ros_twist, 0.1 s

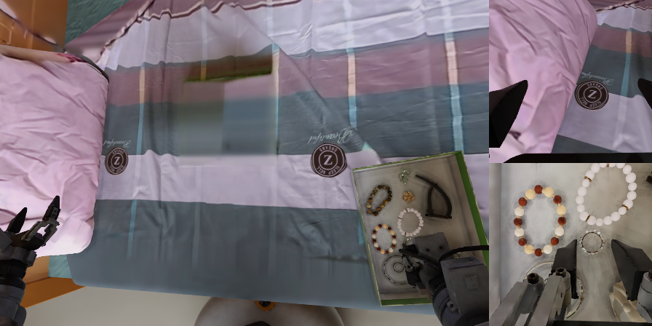R 367 -372 19, 30 8 -95, 26 -96 0, 32. L 423 420 220, 82 27 -50, 32 -95 0, 97. Camera 457 -201 703, 12 29 -95, 4 -96 -28

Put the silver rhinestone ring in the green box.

right_twist: {linear: {x: 0.009, y: 0.003, z: 0.023}, angular: {x: 0.00, y: -0.02, z: 0.00}}
right_gripper: {position: 0.034}
left_twist: {linear: {x: 0.000, y: 0.000, z: 0.000}, angular: {x: 0.00, y: 0.00, z: 0.00}}
left_gripper: {position: 0.098}
